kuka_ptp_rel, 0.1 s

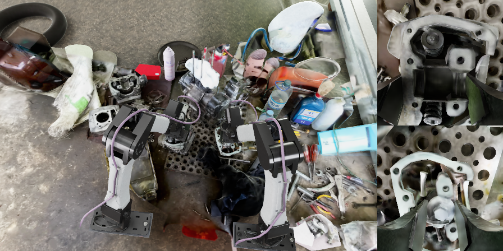R joints 18 122 62 2 9 12, 418 -135 60, 54 1 -84, 5 -100 2, 39. L joints -19 121 63 -1 -2 -2, 409 113 71, 50 -14 -85, -28 -96 0, 79. Camera -118 21 1012, 52 3 -85, 10 -99 2

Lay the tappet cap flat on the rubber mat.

R: PTP_REL {A1 0.03, A2 -1.17, A3 0.25, A4 -1.31, A5 0.01, A6 0.01}
R: GRIP(0.0)
L: PTP_REL {A1 0.25, A2 -0.44, A3 0.63, A4 -1.92, A5 -0.12, A6 -0.36}
L: GRIP(38.1)
